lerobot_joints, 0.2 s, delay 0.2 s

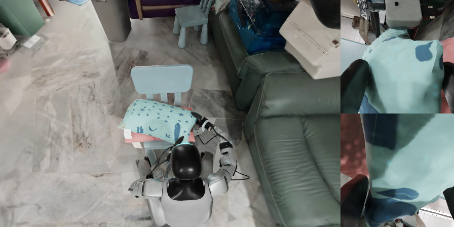R joints -59 -42 17 32 -53 -36 8, 435 -97 434, 74 65 -20, 7 22 97, 71. L joints -29 35 -52 -41 57 38 -11, 271 -17 441, 81 -59 -5, -18 -16 -97, 62. Camera -152 49 1418, 53 0 -85, -4 -100 -3
{"right_j1.pos": -59.5, "right_j2.pos": -42.1, "right_j3.pos": 16.5, "right_j4.pos": 32.5, "right_j5.pos": -52.8, "right_j6.pos": -35.6, "right_j7.pos": 8.2, "right_grip.pos": 91, "left_j1.pos": -28.6, "left_j2.pos": 34.6, "left_j3.pos": -52.4, "left_j4.pos": -40.6, "left_j5.pos": 57.3, "left_j6.pos": 37.8, "left_j7.pos": -10.9, "left_grip.pos": 79}

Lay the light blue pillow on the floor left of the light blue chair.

{"right_j1.pos": -59.8, "right_j2.pos": -42.0, "right_j3.pos": 16.9, "right_j4.pos": 33.2, "right_j5.pos": -53.2, "right_j6.pos": -36.1, "right_j7.pos": 8.0, "right_grip.pos": 34, "left_j1.pos": -28.6, "left_j2.pos": 34.6, "left_j3.pos": -52.3, "left_j4.pos": -40.6, "left_j5.pos": 57.3, "left_j6.pos": 37.9, "left_j7.pos": -10.9, "left_grip.pos": 37}
